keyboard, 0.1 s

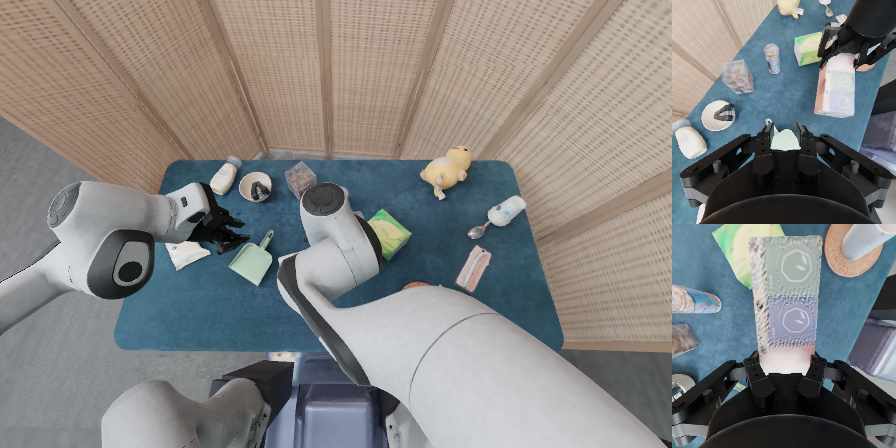R -22 689 192, 1 100 -1, 27 -2 -96, 64. L -250 607 237, 42 88 22, 46 0 -89, 35. Camera 869, -1 92 39, 100 1 0

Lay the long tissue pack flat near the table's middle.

R> a2 f13 s4 e1 x40
